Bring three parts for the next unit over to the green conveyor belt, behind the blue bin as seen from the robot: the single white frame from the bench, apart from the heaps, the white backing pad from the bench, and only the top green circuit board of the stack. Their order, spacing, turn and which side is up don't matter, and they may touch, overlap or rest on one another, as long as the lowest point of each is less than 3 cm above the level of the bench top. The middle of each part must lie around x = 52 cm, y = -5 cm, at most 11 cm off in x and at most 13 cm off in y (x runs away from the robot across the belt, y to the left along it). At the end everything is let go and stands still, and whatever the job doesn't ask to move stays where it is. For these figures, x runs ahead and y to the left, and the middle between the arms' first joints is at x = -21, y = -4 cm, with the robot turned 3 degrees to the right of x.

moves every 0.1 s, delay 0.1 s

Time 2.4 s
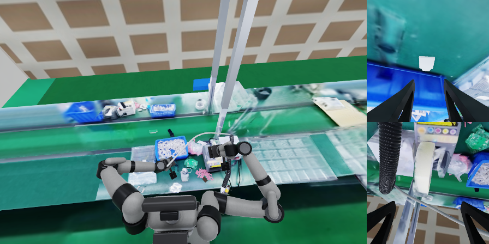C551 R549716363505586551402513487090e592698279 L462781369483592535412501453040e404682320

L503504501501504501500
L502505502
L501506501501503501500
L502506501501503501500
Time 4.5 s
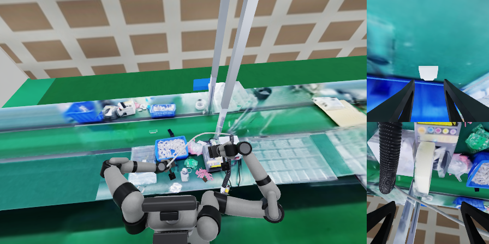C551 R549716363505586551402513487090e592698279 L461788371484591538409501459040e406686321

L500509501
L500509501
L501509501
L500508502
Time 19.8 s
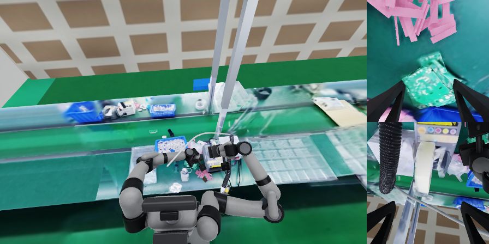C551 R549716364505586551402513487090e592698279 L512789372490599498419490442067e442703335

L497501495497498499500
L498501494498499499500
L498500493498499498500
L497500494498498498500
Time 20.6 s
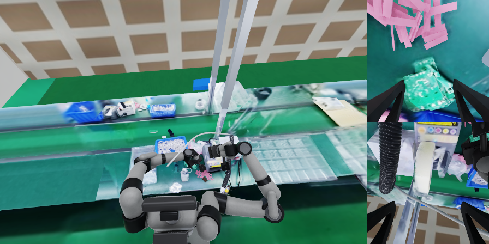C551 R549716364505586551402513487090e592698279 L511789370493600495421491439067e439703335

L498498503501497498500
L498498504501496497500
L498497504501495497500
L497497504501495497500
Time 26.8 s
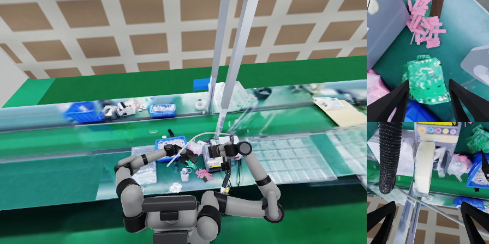C551 R549716364505586551402513487090e592698279 L504768369539591483441510420055e413702327

L467466527502485507500
L471479531503487506500
L476486532503489505500
L479490531503490504500
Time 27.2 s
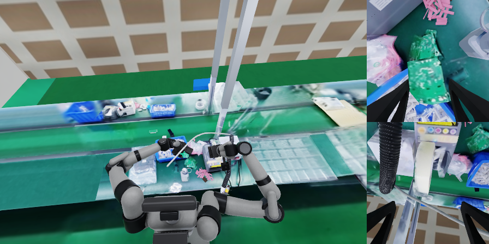C551 R549716364505586551402513487090e592698279 L493758379534594493455509411055e408694326

L486493521502493503500
L488495522502494502500
L484498529503493503500
L481497537504491503500
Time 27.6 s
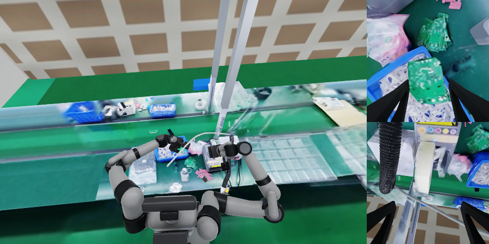C551 R549716364505586551402513487090e592698279 L486758389531595498465510407055e409692326

L491496523503495502500
L492497522503496502500
L488500528503494503500
L483501536504492503500
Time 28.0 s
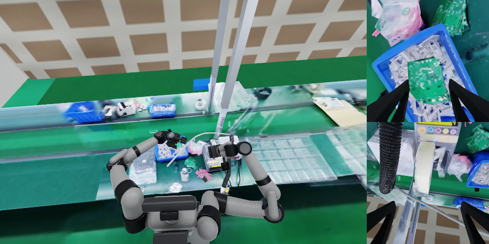C551 R549716364505586551402513487090e592698279 L480758400528596505472513405055e411692328

L491499523503495502500
L494501522503496501500
L491503528504495501500
L485504535505493502500
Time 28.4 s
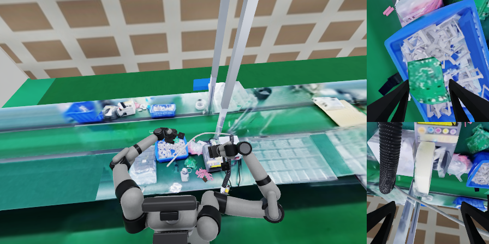C551 R549716364505586551402513487090e592698279 L475759410524596511480516403055e414693330

L491503522504495502500
L494505520504496501500
L491506527505494502500
L484509533505492502500
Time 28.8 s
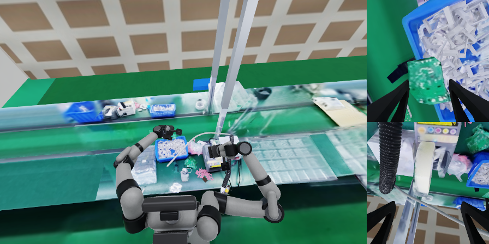C551 R549716364505586551402513487090e592698279 L468762421519596518488521403055e418695332

L491506520503495501500
L494507518504495501500
L489510524506493502500
L483515528507491502500
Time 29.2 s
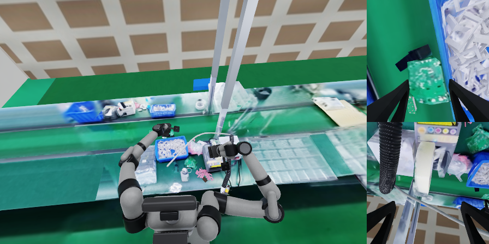C551 R549716364505586551402513487090e592698279 L462765430515595526497527404055e424697334

L489511517504494501500
L493513513504494501500
L490515519507492502500
L485520520507491502500
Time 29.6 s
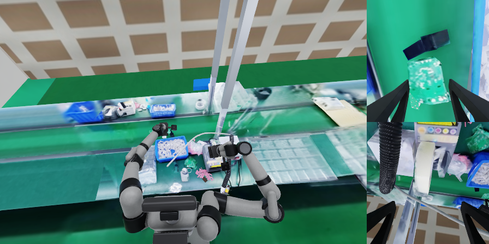C551 R549716364505586551402513487090e592698279 L454771438508593535507535407055e430700336

L491517510503495501500
L498515506503496501500
L500513507504497501500
L499513505503497500500
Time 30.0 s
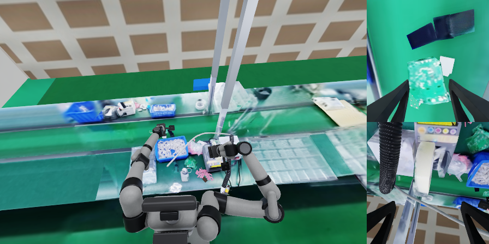C551 R549716364505586551402513487090e592698279 L449778442503592540513539409055e436703337

L498514503502497500500
L499511503
L502508502501499500500
L504507500
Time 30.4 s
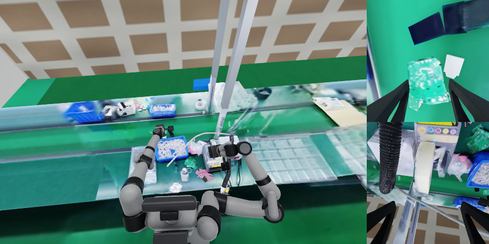C551 R549716364505586551402513487090e592698279 L446783443500590543518542411055e440707338

L504505501
L504502502
L505502501
L505503501
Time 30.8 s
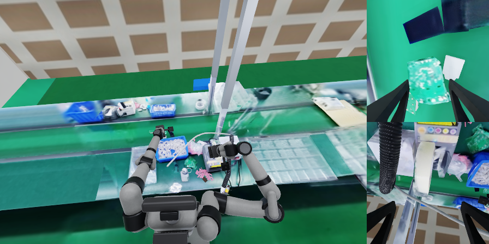C551 R549716364505586551402513487090e592698279 L446786443500590543518542411055e441710337

L504503501501500500500
L504502501
L504500500500500499515
L502497502500500499515
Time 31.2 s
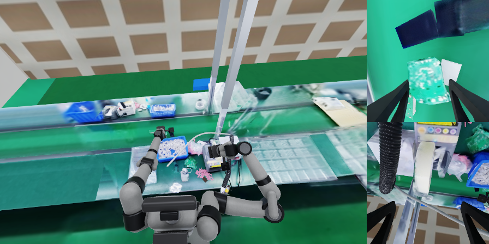C551 R549716364505586551402513487090e592698279 L447788443500590543518542411059e443712337

L501496502501500500510
L502496502
L501497501
L497498502
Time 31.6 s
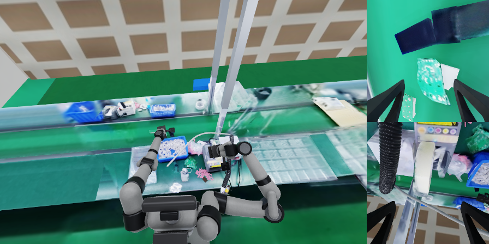C551 R549716364505586551402513487090e592698279 L449787443501590543517542411068e443712337

L498498501
hold
hold
L499499501
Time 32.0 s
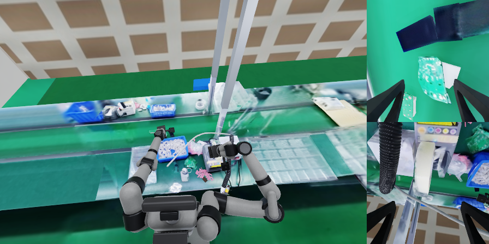C551 R549716364505586551402513487090e592698279 L448787443500590543517543411068e442712337

hold
hold
hold
hold
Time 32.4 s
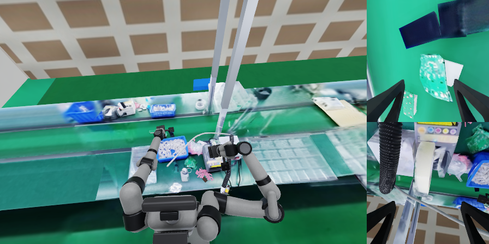C551 R549716364505586551402513487090e592698279 L447787443500590543518543411068e441710337

L499488498498501500500
L497475497497502500500
L482457494495502502500
L466449488492502503500
L464456475490504504495
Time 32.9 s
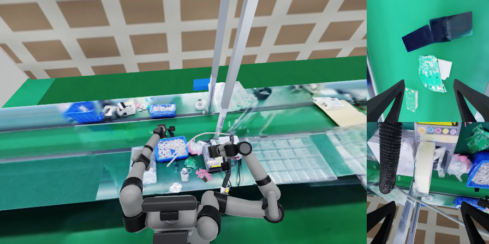C551 R549716364505586551402513487090e592698279 L448775438503594534511534407068e431701336

L465465466491505503495
L471480463493505503494
L474490465495503502494
L478494465495503502494e464491480
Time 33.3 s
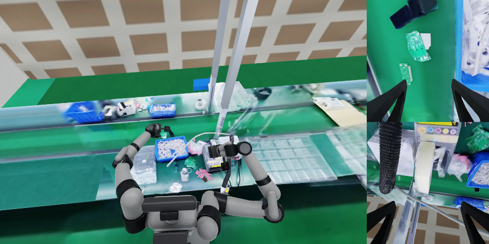C551 R549716364505586551402513487090e592698279 L440765424503597525503525403060e414692330

L485496477497502501494e477495486
L486499477498502501494
L486501469497503501494
L485501463497504501500
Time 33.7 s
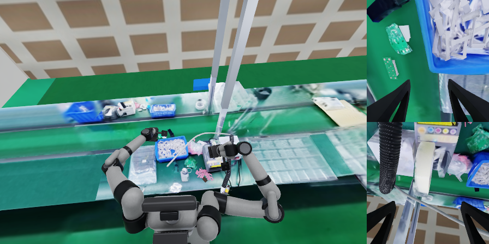C551 R549716364505586551402513487090e592698279 L438765412503598520497520402050e404689323

L486497479
L486498480499501501500
L488501471498503501500
L487503463497504501500
